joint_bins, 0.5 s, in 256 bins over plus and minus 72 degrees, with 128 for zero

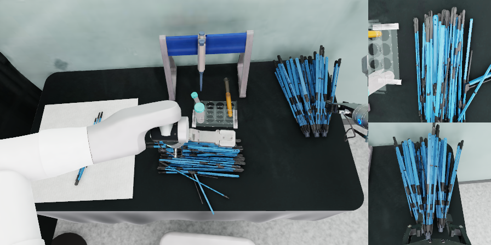R joints 40 69 -41 -98 101 46 -35, 531 -396 182, 64 -2 -77, -5 -100 -2, 40. L joints -91 31 106 -99 -33 65 -39, 427 78 119, 22 0 -98, -98 1 -22, 21. Camera 152 -11 876, 42 10 -90, 3 -100 -9

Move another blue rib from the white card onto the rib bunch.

128 128 128 128 128 128 128 144 134 120 130 135 116 129 144 0
